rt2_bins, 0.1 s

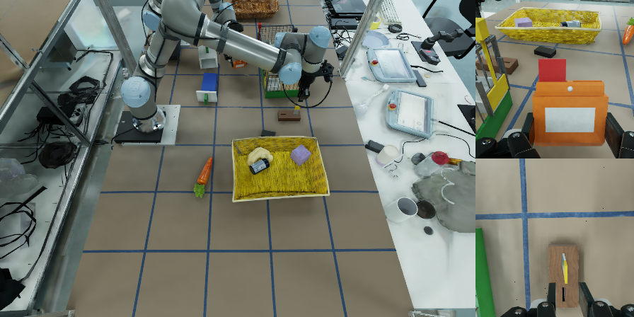R 717 -310 140, 0 0 -100, 0 -100 0, 26. L 433 -73 132, 22 -88 -42, -97 -25 0, 66. Camera 428 -1120 979, 0 50 -87, 100 0 0

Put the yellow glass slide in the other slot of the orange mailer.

0 128 128 125 128 128 128 180 128 128 128 128 128 128 179
